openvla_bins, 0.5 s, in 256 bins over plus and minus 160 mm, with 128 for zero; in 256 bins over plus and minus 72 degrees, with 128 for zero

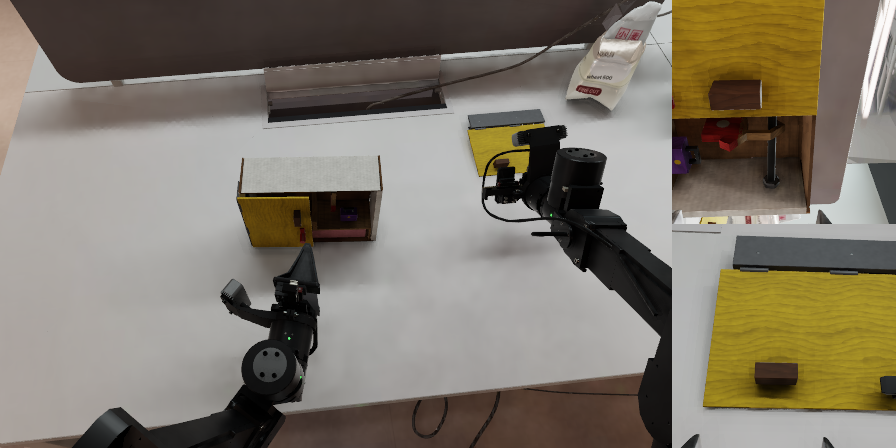R 314 -91 846, -8 -44 90, 100 -8 5, 46. L -42 52 699, 15 -87 47, 2 -48 -88, 49. Camera 756, 0 -50 -87

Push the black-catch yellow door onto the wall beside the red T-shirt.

130 121 161 128 128 127 113 128 128 128 128 128 128 143
